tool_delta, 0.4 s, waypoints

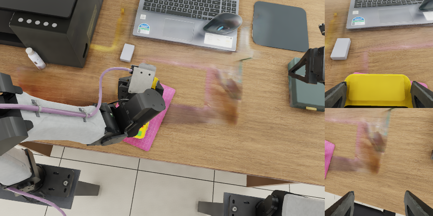R 341 457 255, -23 92 31, 97 24 1, 53. L -12 626 310, 20 47 86, 97 1 -23, 67. Camera 714, 6 94 34, 100 -6 0

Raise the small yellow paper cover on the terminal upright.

R500500500500500500501 L498500500500500501489
